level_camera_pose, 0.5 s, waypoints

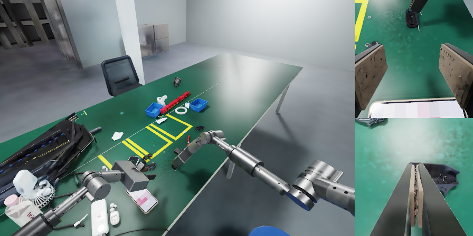R -10 739 614, -42 86 29, 60 2 80, 0. L -138 681 500, 54 65 54, 71 0 -70, 50. Base. Camera 798, 0 58 81, 100 1 0
R498685404458586529560502580000 L466670375554565554571500430050 B500500500

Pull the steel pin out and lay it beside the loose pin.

R494686400474594521563501577000
